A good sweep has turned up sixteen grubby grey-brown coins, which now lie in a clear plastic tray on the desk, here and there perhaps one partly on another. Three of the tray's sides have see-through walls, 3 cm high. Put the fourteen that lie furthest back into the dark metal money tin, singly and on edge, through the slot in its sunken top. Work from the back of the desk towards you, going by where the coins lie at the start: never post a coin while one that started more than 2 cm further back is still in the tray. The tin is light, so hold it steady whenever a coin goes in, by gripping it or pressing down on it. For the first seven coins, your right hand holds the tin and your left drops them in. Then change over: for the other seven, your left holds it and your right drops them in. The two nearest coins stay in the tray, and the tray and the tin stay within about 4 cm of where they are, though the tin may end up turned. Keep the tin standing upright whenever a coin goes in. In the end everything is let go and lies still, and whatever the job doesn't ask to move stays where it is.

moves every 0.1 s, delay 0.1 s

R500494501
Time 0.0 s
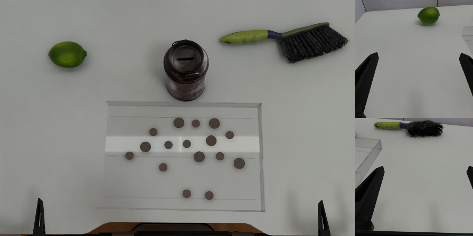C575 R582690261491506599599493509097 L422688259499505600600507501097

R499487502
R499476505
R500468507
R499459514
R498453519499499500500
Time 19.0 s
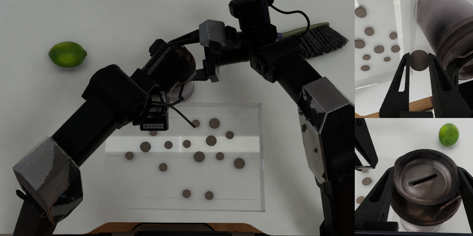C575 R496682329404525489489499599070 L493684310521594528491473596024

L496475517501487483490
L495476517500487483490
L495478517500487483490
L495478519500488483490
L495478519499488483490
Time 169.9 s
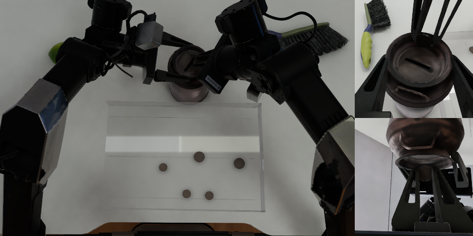C575 R509678327445578531452501412017 L507682328596526492491500400067

R499501502
R499501502
R499502501
hold
R501497499
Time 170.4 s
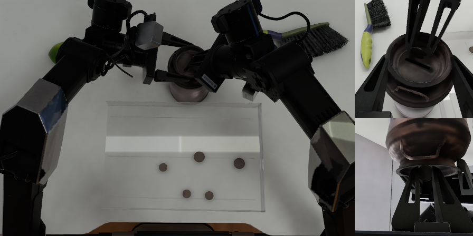C575 R507681328445578530451500413017 L507682328596526492491500400067

R502496500
R501496500
R501496500
R502495500
R501495499
R501497499
R500498499
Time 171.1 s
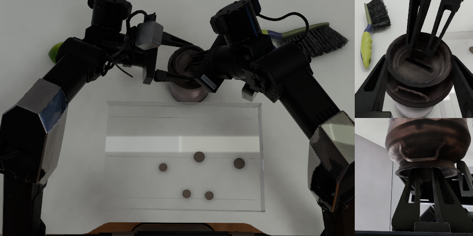C575 R507681328445578531451500413017 L507682328596526492491500400067

hold
hold
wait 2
R500503500
R500506500
R500506500
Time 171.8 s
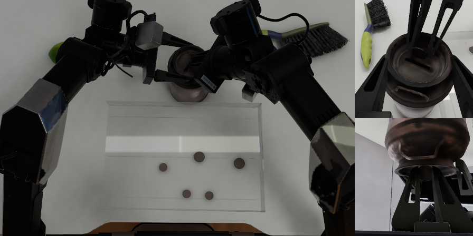C575 R507682328445578531451500413017 L507682328596526492491500400067

R500505500
R499504501
R499504501
R499505500
R500503500
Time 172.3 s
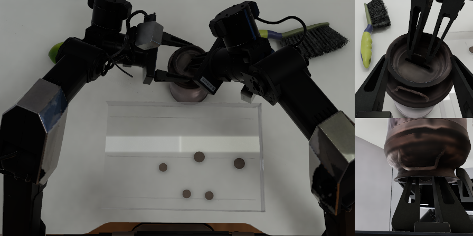C575 R507684328446578531451500413017 L507682328596526492491500400067

hold
hold
hold
R500501501500501500514
R500501501500501500506
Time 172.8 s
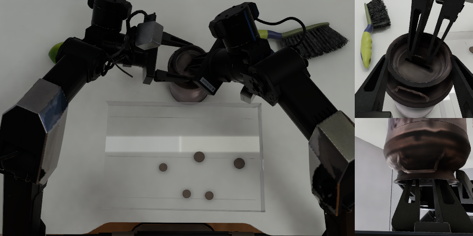C575 R507684328445578532450500413019 L507682328596526492491500400067

hold
hold
hold
hold
hold
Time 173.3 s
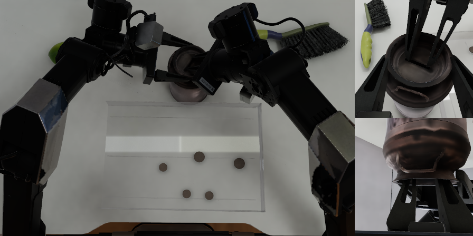C575 R507684328445578532450501413023 L507682328596526492491500400067

R502494499
R503488498
R506481494502496498500
R507476491505492496500
R508481487507489492513
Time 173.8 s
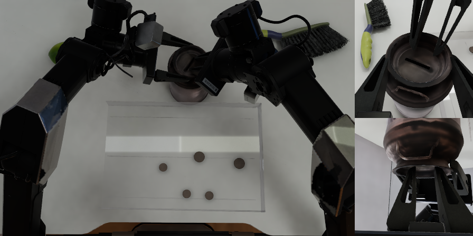C575 R509679325447579530455504411023 L507682328596526491491500400067

R507487485507487489513
R506493482506486487508
R504494482506486488500
R503500483505486487500
R502501483505486487500
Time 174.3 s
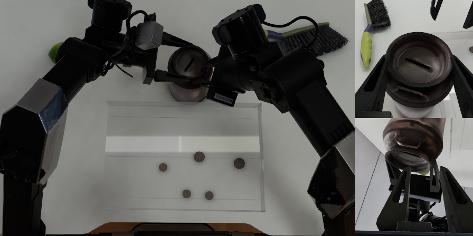C575 R513675319457586529477521405035 L507682328596526491491500400067

R500503484506486487500
R500505484506486487500
R499508483506487486500
R497510483507488486500
R495515482508488486500
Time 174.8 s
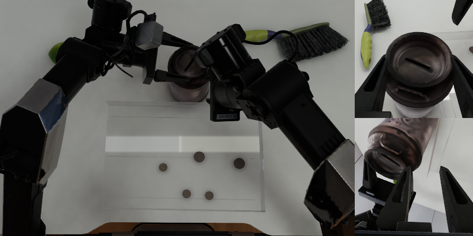C575 R515679311475591532507535407035 L507682328596526491491500400067

R496518480508488485500
R496521478506489484500
R495523479505489484500
R494523481503488483500
R494521482501489483500
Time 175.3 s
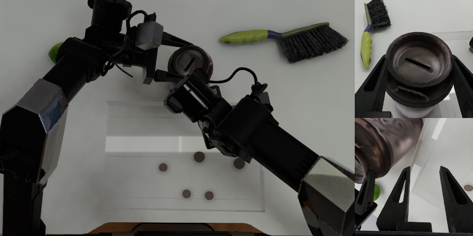C575 R514689303494591540534540415035 L507682328596526491491500400067

R492519485499489483500
R491519487497489482500
R491518489497489482500
R492517488497489482500
R493517488498489483500
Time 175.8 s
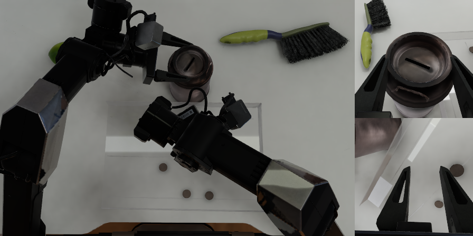C575 R512697297513591539556525421035 L507682328596526491491500400067

R494517488500488483500
R496517487502488484500
R496517486503487484500
R498518486504486484500
R499519486505487486500
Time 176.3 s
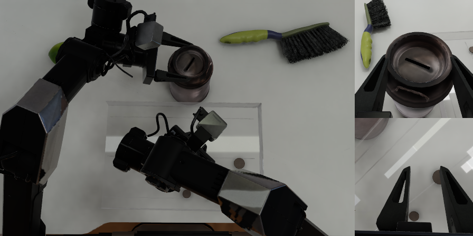C575 R511705291531581549577508437035 L507682328596526491491500400067

R500513490503492491500
R502510492502494494500
R502509494503494495500
R503509493503494495500
R501507493502495496500
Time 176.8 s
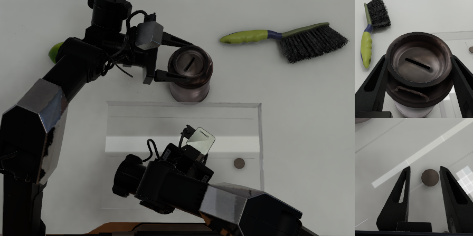C575 R512711288535574558584502446035 L507682328596526491491500400067

R501505495501496497500
R500505497501497498500
R500506497501498499500
R500507497501498499500
R500504498
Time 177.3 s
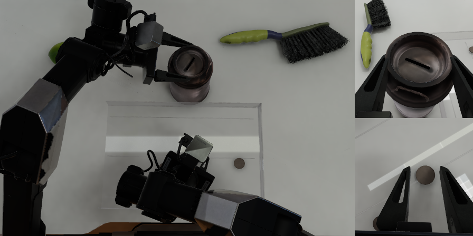C575 R513714286536571561586500450035 L507682328596526491491500400067

hold
hold
hold
hold
hold
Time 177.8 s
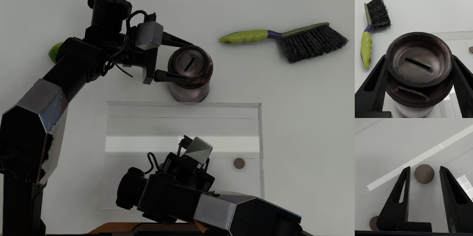C575 R513715286535571561587500450035 L507682328596526491491500400067

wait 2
R500503500
R500506500
R501508500
R501506500
R501506500
R500508500
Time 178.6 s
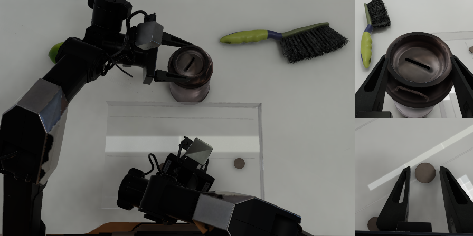C575 R512717286534571561587501451035 L507682328596526491491500400067

R501507500
R501504500
hold
hold
hold
R500501500500500499480
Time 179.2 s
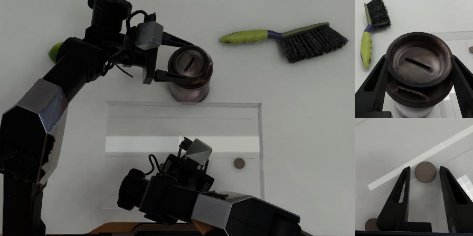C575 R512718286535571561587500451035 L507682328596526491491500400067

R500501500500500499480
R500502500500500500488
R500501500500500500492
R500501500500500500492
R500501500500500500492
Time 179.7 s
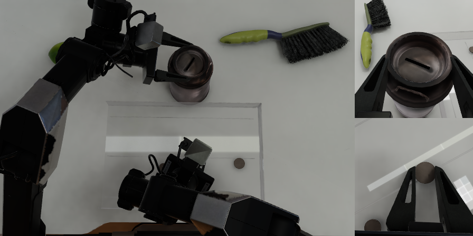C575 R513718286535570562587500451024 L507682328596526491491500400067

R500495500500501501490
R500489501
R500480504498505507490
R500474506497509513490
R501471511498512517490
R501474511498513518490
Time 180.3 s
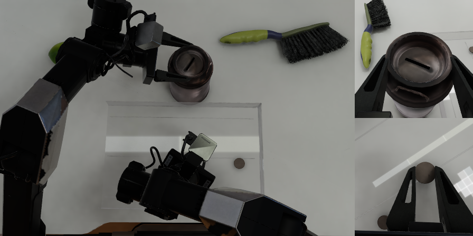C575 R512712287532576556583506444023 L507682328596526491491500400067

R502478511497513517490
R502478512497512517490
R502478513498513517490
R502477513498513517490
R503477514498513517490
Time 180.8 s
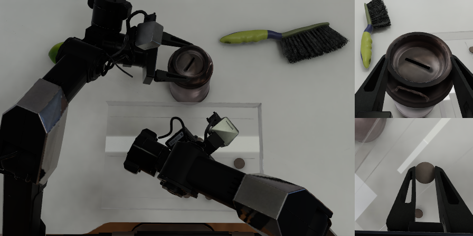C575 R512702292518588544563524426023 L507682328596526491491500400067

R503477515498513517490
R504476515498513517490
R504476516498513517490
R504475517498513517490
R504475517498513517490
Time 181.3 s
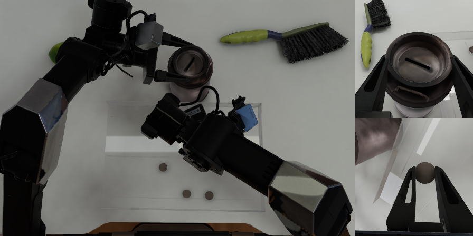C575 R512693299501593537537534413023 L507682328596526491491500400067

R504475517498512517490
R505475517498512517490
R505476518498512518490
R504478518497512517490
R503479518498513517490
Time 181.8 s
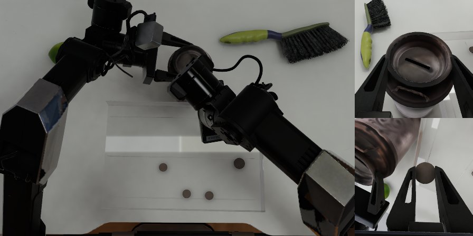C575 R513683307480593532509534406023 L507682328596526491491500400067

R502481517498513517490
R502485517497512516490
R501486518497513516490
R501487519496513516490
R500489518496512515490
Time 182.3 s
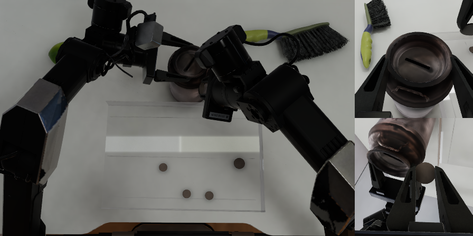C575 R512677314462587531480525405023 L507682328596526491491500400067

R500491520495513515490
R499493519494513515490
R499496521494513514490
R498498521494512513490
R499499514497507509490
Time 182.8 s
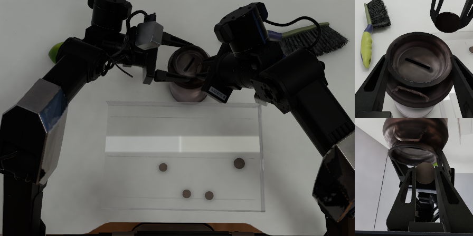C575 R511674322449580531457508410023 L507682328596526491491500400067

R499504509498504504490
R498506505498503502490
R496506506499502502490
R497507505498502502490
R498506503
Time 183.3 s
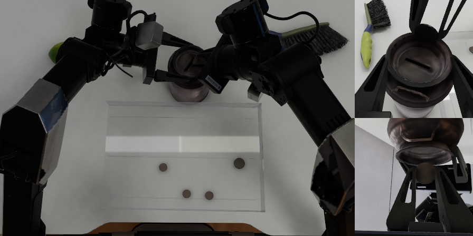C575 R509677327446578532451502413023 L507682328596526491491500400067

R498505503
R498505503
R498506502
R499505500
hold
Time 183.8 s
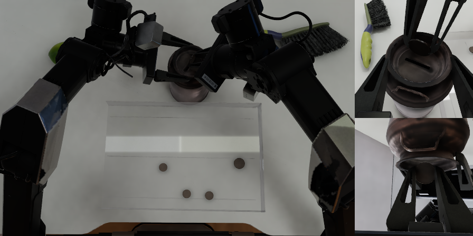C575 R508679328446578532451501413023 L507682328596526491491500400067

hold
R500497500
R500498500
R500498500
hold
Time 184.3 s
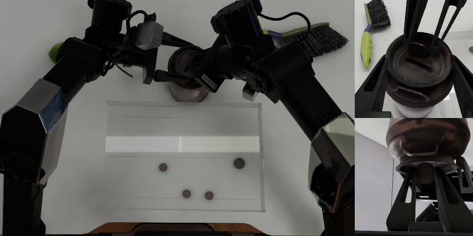C575 R508680328446578532450501413023 L507682328596526491491500400067

hold
R500502500
R499505499
R499506499
R499505499
R499504500
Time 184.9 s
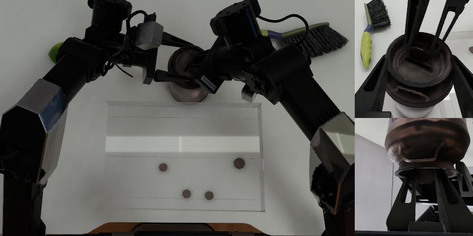C575 R507682328446578532450500413023 L507682328596526491491500400067

R499504500
R499504500
R499502499
hold
hold
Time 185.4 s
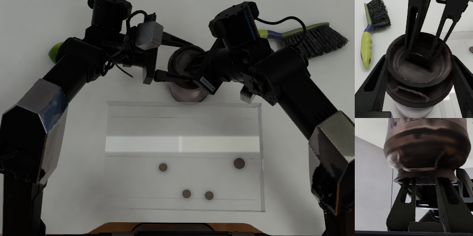C575 R507683328446578531450500413023 L507682328596526491491500400067

hold
hold
R500499500500500500514
R500500500500500500506
hold
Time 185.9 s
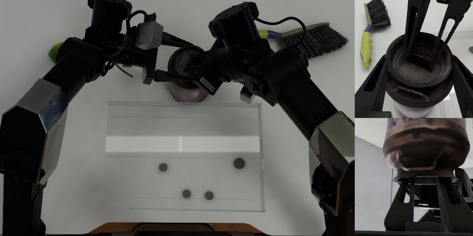C575 R507683328445577532450501413031 L507682327596526491491500400067

hold
hold
hold
hold
R502495499
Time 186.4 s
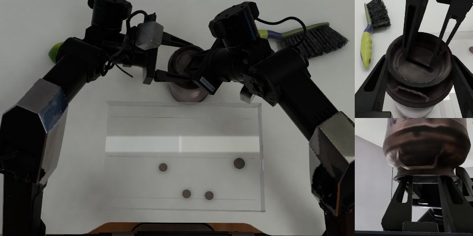C575 R507683328445577532450500413029 L507682327596526491491500400067

R503488498
R507482493503497497500
R510478489507495494500
R512483484509492489507
R511486481510490487507
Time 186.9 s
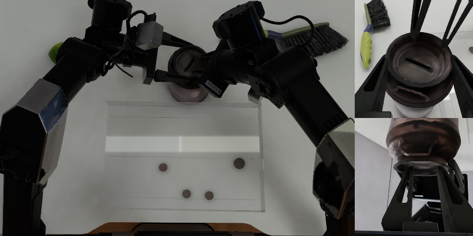C575 R511677324451581533456510411031 L507682327596526491491500400067

R511494480508489485505
R511499480506489484500
R511503480505489484500
R510504480505489484500
R510506480504489484500
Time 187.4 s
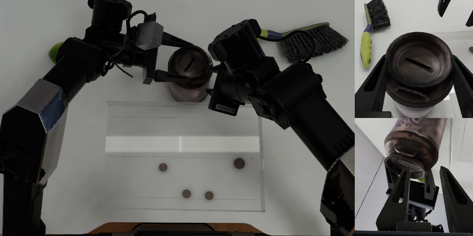C575 R517677315468588536480531407036 L507682327596526491491500400067

R510508480504489483500
R510512480503489483500
R509515478501489483500
R509518478501489482500
R509519479501489482500
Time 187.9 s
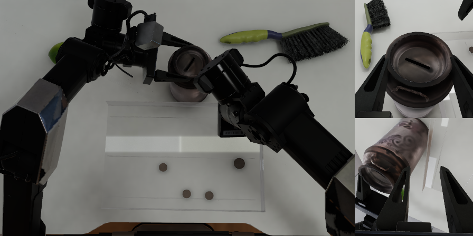C575 R522683306489592537508538408036 L507682327596526491491500400067

R508520479501489482500
R508520480501489483500
R508521480501488483500
R509520481502488483500
R508519482502488483500
